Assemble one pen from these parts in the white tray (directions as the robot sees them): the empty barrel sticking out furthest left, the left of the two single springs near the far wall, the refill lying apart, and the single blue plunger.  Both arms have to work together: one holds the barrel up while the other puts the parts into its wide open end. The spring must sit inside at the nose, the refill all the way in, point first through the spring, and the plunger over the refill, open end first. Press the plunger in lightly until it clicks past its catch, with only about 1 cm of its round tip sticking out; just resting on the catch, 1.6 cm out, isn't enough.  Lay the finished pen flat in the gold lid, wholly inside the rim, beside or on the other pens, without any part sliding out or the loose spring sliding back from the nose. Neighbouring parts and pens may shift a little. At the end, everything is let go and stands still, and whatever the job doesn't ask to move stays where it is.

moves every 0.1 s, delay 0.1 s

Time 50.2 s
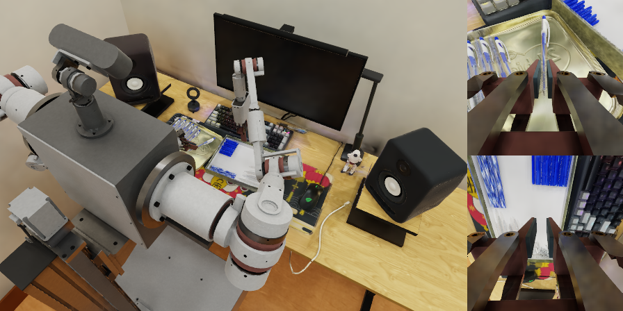C551 R516741465511599496537500593014e530697392 L463766476558574534549501413008e331730446

L501502499498500502494
L500502500
L501501501e504504491
L500503500e504506487
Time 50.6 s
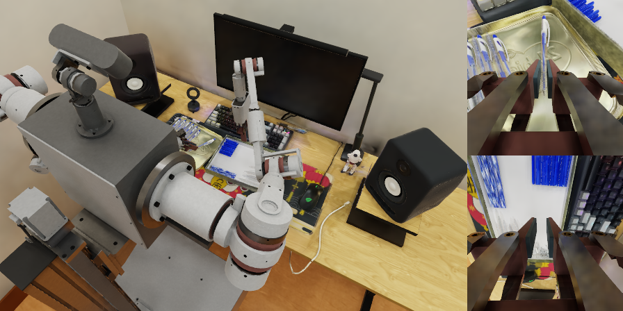C551 R516741465511599496537500593014e530697392 L463767476557575533549501413008e333732443

L500504499499499501494
L500502499
L500501499
L500503500
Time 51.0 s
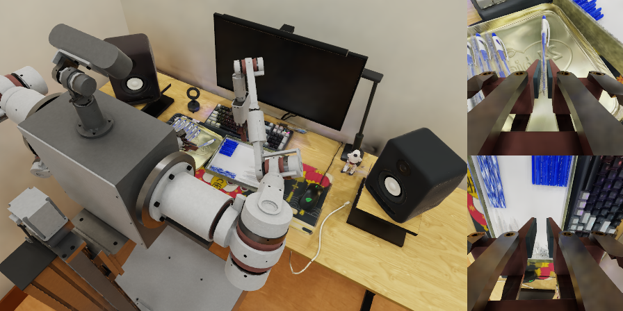C551 R516741465511599496537500593014e530697392 L463768475556576533550500413008e334733440

L500503500
L499503500e502503490
L500500500
L500500500
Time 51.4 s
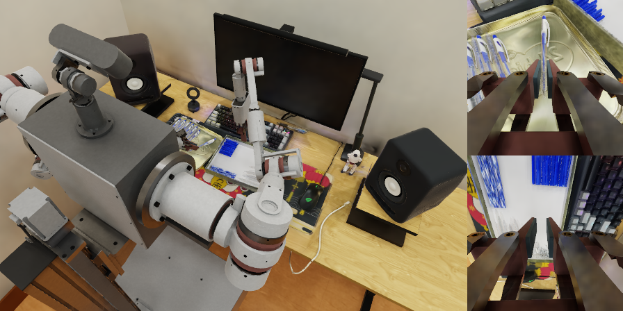C551 R516741465511599496537500593014e530697392 L463768476556576533550501413008e335733439

hold
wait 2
L500501500500500500514
L500501500500500500514
L500500500500500500511
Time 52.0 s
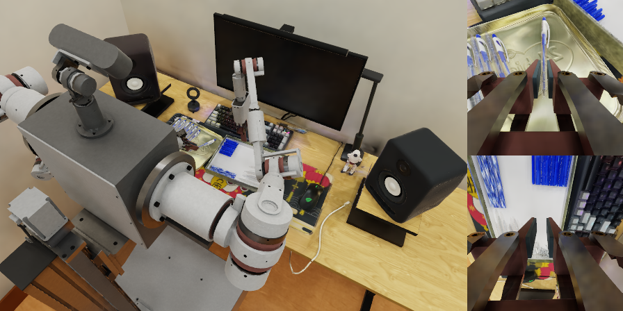C551 R516741465511599496537500593014e530697392 L463769476556576533550501413018e335734438

hold
hold
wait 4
L501497500
L502494501
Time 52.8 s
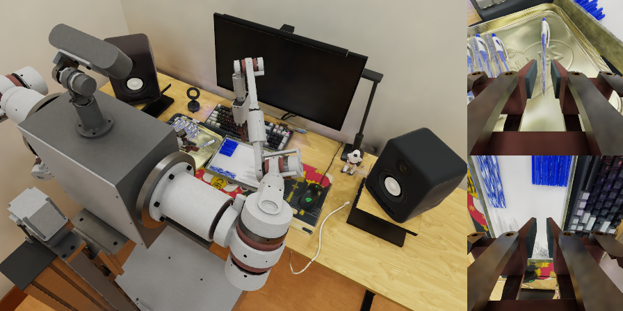C551 R516741465511599496537500593014e530697392 L463769476556576533550501413020e336734439

L506487503
L511482505500501501500
L517477509
L521473512e533502507
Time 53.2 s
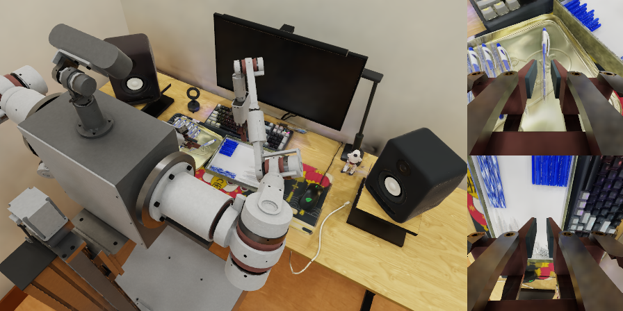C551 R516741465511599496537500593014e530697392 L467762478555577532549501413020e342734442

L518478510e528503502
L514484507
L507492504
L502497501
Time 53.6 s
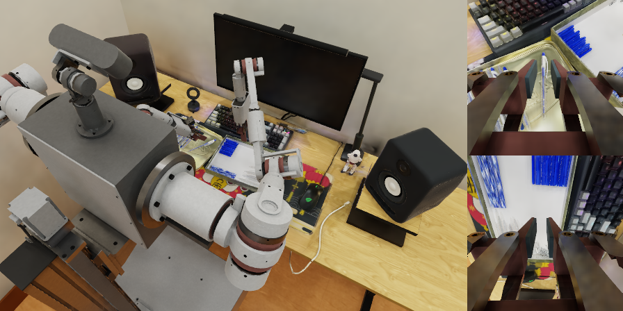C551 R516741465511599496537500593014e530697392 L473755481556576532549501413020e350734444

hold
hold
hold
hold
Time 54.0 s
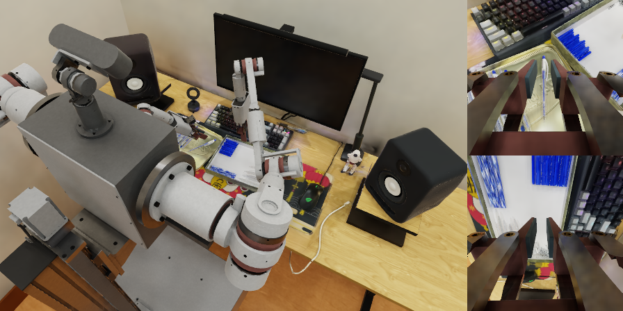C551 R516741465511599496537500593014e530697392 L473755481556576532549501413020e351734445

hold
hold
hold
hold
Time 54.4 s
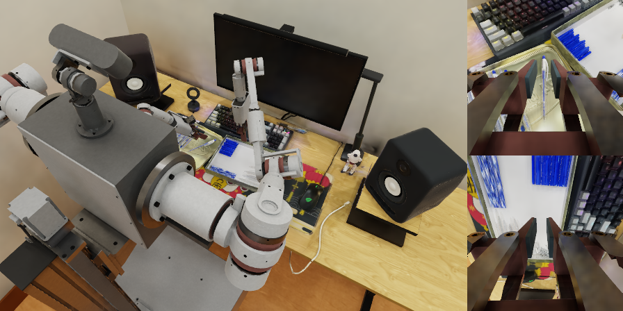C551 R516741465511599496537500593014e530697392 L473755481556576532549501413020e351734445

hold
hold
hold
hold
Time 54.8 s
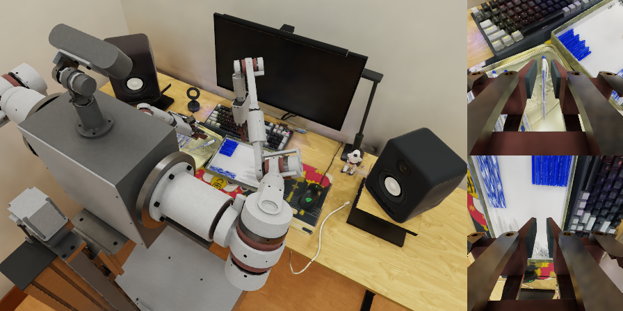C551 R516741465511599496537500593014e530697392 L473755481556576532549501413020e351734445

done
